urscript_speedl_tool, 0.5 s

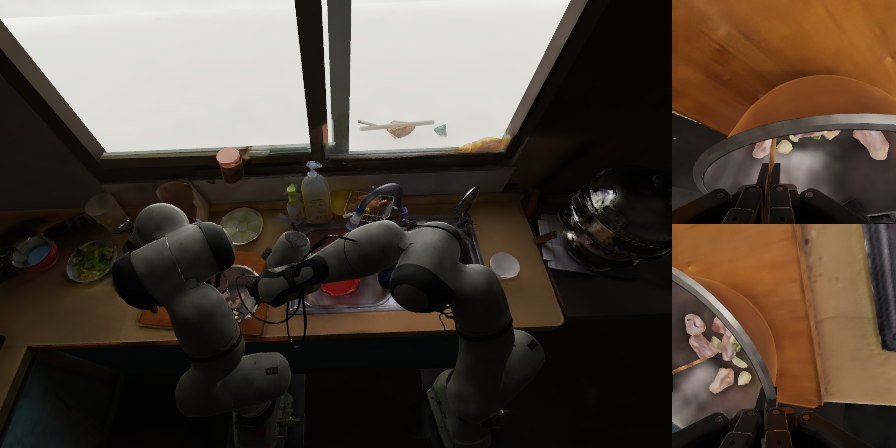R -292 1139 422, -45 87 -20, 87 39 -29, 4. L -437 1138 438, 42 77 -49, 75 1 66, 5. Camera 1235, -2 84 54, 100 2 0

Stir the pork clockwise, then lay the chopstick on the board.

speedl(in_tool([0.000, 0.000, 0.000, 0.00, 0.00, 0.00]), a=5) # right
rq_move(254) # right
speedl(in_tool([0.026, 0.126, -0.019, 0.00, 0.00, 0.00]), a=5) # left
rq_move(254) # left
